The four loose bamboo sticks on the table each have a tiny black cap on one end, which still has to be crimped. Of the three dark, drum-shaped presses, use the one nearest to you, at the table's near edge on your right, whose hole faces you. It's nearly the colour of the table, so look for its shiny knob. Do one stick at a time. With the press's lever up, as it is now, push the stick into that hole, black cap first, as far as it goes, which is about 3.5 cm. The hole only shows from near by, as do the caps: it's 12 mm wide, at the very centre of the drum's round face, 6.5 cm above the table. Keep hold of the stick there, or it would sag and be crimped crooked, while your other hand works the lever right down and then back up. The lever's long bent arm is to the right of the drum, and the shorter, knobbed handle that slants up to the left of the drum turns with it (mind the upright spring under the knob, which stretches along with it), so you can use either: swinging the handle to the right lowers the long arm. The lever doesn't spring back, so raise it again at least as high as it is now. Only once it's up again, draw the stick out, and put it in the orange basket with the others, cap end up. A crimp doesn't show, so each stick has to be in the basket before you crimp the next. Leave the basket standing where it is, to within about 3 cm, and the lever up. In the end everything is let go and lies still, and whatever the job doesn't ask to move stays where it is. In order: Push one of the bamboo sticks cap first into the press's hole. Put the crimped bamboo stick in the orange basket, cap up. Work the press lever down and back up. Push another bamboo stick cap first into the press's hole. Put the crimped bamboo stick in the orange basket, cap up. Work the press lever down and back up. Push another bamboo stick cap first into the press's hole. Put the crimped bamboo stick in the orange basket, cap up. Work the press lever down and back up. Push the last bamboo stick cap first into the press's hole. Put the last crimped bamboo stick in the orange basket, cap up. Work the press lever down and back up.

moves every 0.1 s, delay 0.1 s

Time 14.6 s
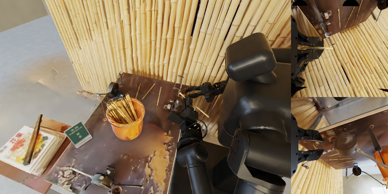C545 R577686439438566543446425538030e690599405 L563655396513512598546411505008e563652247

R497494506517499494500e495525496 L517534498501501494492
R496493508516499493500e494523501 L518532502501500492492
R494491508516497493500 L517533504501499492492e524509508
R494490509515497493500 L517532507501497491492e528511511
R497492511514498493500 L514533509501496490492
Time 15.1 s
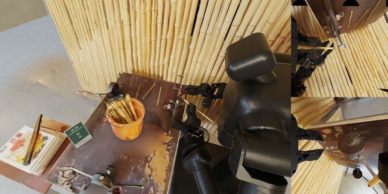C545 R575681443443557560436424511030e688609402 L572670397516507599537407500008e573655249

R496493510512498495500e495511508 L514530512501495489492
R497494509509498496500e496509514 L514530513500494489492
R496495507507497497500 L513526514501494489492
R497496507506498497500 L511524514500494489492
R497499507504499498500 L509521514500495490492
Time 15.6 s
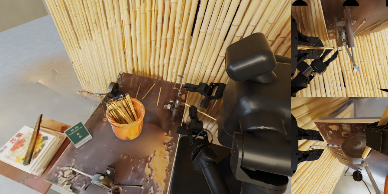C545 R573678448445550567429429495030e686614404 L579682404507501600519402500008e585659258

R497499506503499499500 L508517513500495491492
R498500504 L504512507499497494492
Re498502508 L504509506499497495492
Re498502508 L501509507500496495492
L502507506500497496492
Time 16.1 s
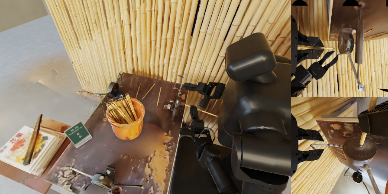C545 R572678450445548568428431492030e686615406 L582688410501500600506400500008e592661265

L501508505499498497492
L500506505500498496492
L500505505500498497492
L497505503
L494503502
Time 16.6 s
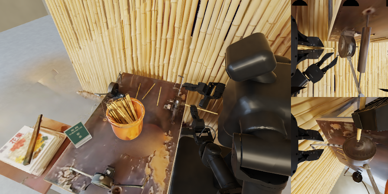C545 R572678450445548568428431492030e685615407 L583690413497499600500400499008e595662269

L494502501
L492502501
L492502502
L492502501
L495502500
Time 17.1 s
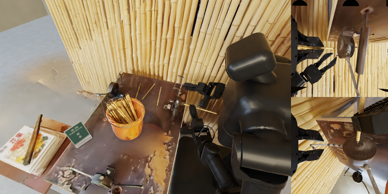C545 R572678450445548568428431492030e685615407 L581691414498499600500400499008e594662270

L496502499
L497502499
L497502499
L497502499
L498501500
hold
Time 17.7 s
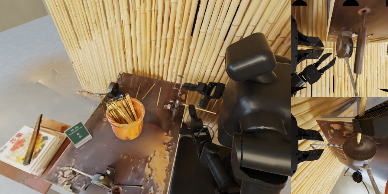C545 R572678450445548568428431492030e685615407 L580691413497500600501400500008e593662270

hold
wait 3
L499502501
L498503502
L498502502
L498501503
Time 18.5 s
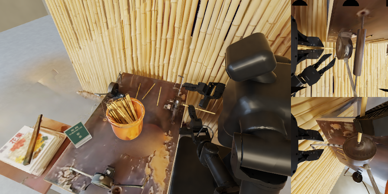C545 R572678450445548568428431492030e685615407 L579692414497500600501400500008e593662270

L499501502
hold
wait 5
R499501502 L498500500
R498503504 L497500500
R497503505 L497500501
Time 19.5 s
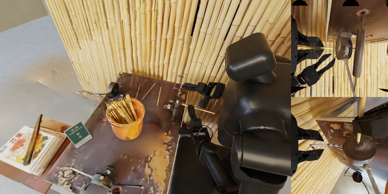C545 R572678450445548568428431492030e685615407 L579692414497500600501400500008e593663271

R497502505 L497500501
R496503505 L497500501
R496503505 L497500501
R496503505 L497501501
R497503505 L496501502e490501501
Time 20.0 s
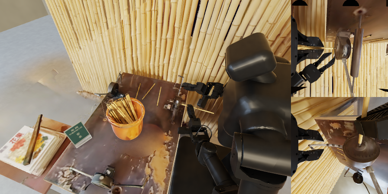C545 R571679452445548568428431492030e684617408 L578692415497500600501400500008e592663271

R497503505 L496501502e489501500
R496502505 L499501501
R496503505 L499501501
R496503505 L498501501
R497503505 L496501501
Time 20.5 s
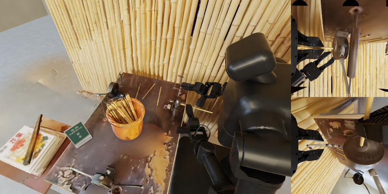C545 R569681454445548568428431492030e683619410 L576692416497500600501400500008e589663272

R497502505 L495501502
R496502505 L494501502
R496503505 L494500502
R496503505 L493500502
R496503505 L493500503e490501502
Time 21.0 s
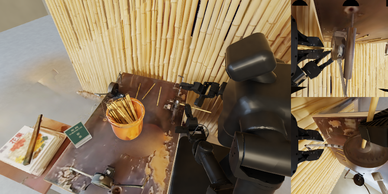C545 R568683457445548568428431492030e682621411 L573692416497500600501400500008e587664273

R498501504 L494501503e489501502
L496501502
L497501501
L496501501
L495501502
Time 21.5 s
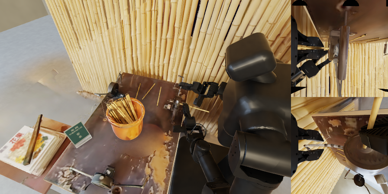C545 R567683458445548568428431492030e681622412 L570692418497500600501400500008e584664274

L495501502
L496500502
L496501501
L496501501
L495500501e491500501
